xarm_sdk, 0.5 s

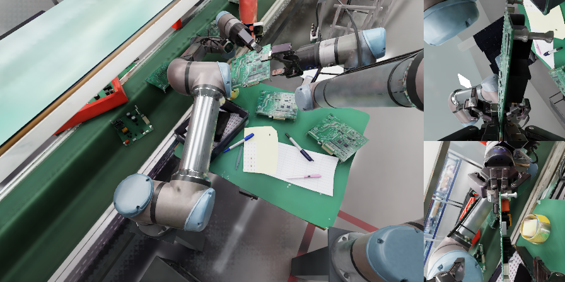R 518 25 225, 12 90 -42, 26 -44 -86, 86. L 601 63 228, -78 -62 10, 26 -46 -85, 5. Camera -115 -1 750, 49 23 -84, 24 -96 -12
right.set_servo_cartesian([517.5, 24.6, 225.4, -116.1, -16.7, 0.2])
right.set_gripper_position(837)
left.set_servo_cartesian([601.3, 63.4, 228.0, -83.3, 31.5, 132.1])
left.set_gripper_position(47)

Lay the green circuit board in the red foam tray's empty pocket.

right.set_gripper_position(850)
left.set_servo_cartesian([629.0, 108.9, 227.2, -85.3, 26.7, 139.6])
left.set_gripper_position(0)
